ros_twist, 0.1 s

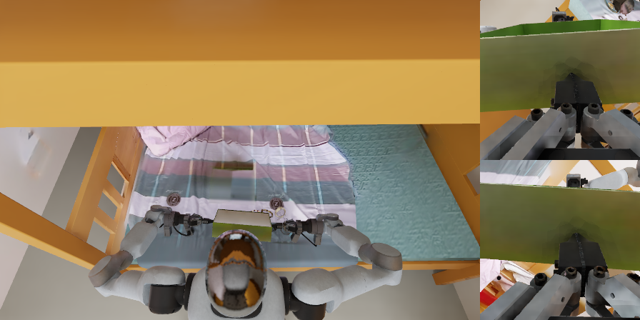R 351 -152 181, -1 100 -6, -69 4 72, 0. L 358 141 185, -1 -100 -6, 69 3 -72, 0. Camera -95 -12 1428, 55 3 -83, 5 -100 0

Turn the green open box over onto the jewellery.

right_twist: {linear: {x: 0.046, y: -0.075, z: -0.010}, angular: {x: -0.34, y: -0.49, z: 0.36}}
right_gripper: {position: 0.000}
left_twist: {linear: {x: 0.052, y: -0.077, z: -0.011}, angular: {x: 0.35, y: -0.53, z: -0.29}}
left_gripper: {position: 0.000}
